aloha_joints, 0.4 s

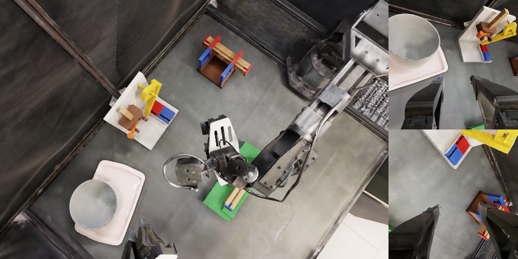R joints -1 17 -4 -36 85 40, 136 -57 171, 59 -13 -80, 64 -53 56, 50. L joints -13 -25 48 61 70 -138, 121 203 199, 76 -33 -56, -6 -90 44, 36. Camera 97 35 766, 12 -14 -98, -77 -64 0
[-0.229, -0.437, 0.843, 1.066, 1.221, -2.408, 0.56, -0.010, 0.305, -0.064, -0.635, 1.475, 0.706, 0.77]

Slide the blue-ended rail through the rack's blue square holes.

[-0.229, -0.437, 0.843, 1.066, 1.221, -2.408, 0.57, 0.053, 0.224, 0.043, -0.483, 1.394, 0.577, 0.78]
